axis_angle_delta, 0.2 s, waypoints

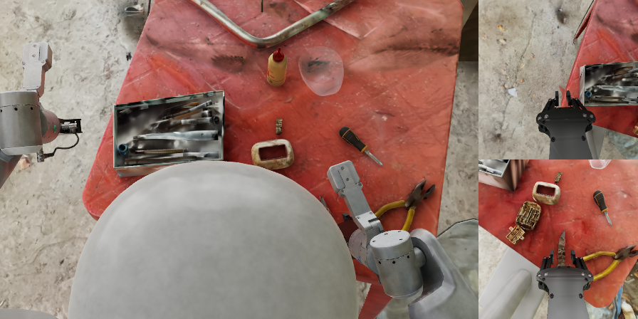R 348 -159 42, 49 26 -83, 48 -88 1, 43. L 439 363 122, 41 10 -91, 24 -97 0, 19. Camera -18 -25 1108, 41 5 -91, 13 -99 0

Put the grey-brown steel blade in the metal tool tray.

right position: 0.0 0.0 -0.3; rotation: 0.79 0.31 -0.53 0.3; gripper: 4.2
left position: 0.0 0.1 0.1; rotation: 0.18 -0.79 -0.59 0.5; gripper: 1.8
